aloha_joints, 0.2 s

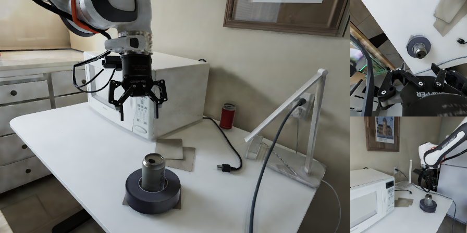R joints -42 -14 38 -142 -10 125 117, 416 -89 232, -15 -27 -95, 89 -46 -1, 89. Camera 58 -508 479, 71 59 -39, 66 -75 7
[-0.740, -0.238, 0.659, -2.477, -0.173, 2.175, 2.039, 1.00]

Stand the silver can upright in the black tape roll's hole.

[-0.738, -0.253, 0.656, -2.485, -0.162, 2.176, 2.024, 1.00]
